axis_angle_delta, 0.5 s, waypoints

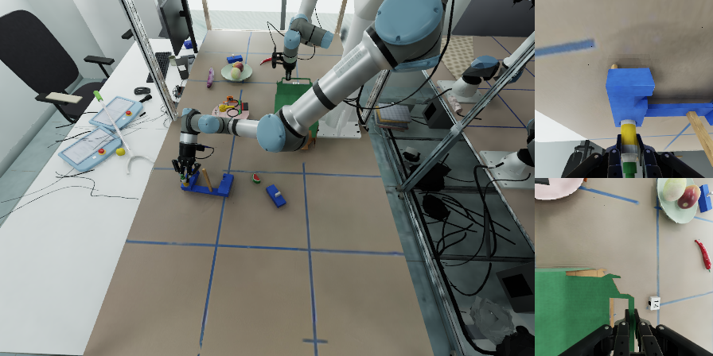R 294 -189 174, -1 -38 -92, -3 -92 38, 10. L 786 510 81, 12 70 -70, -98 18 1, 26. Camera 388 1115 996, 1 -56 -83, -100 -3 1

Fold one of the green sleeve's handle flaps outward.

right position: 0.1 3.6 4.0; rotation: -1.00 0.04 0.01 27.8; gripper: 0.0
left position: 0.0 0.0 0.0; rotation: -0.91 -0.31 -0.29 0.4; gripper: 0.0
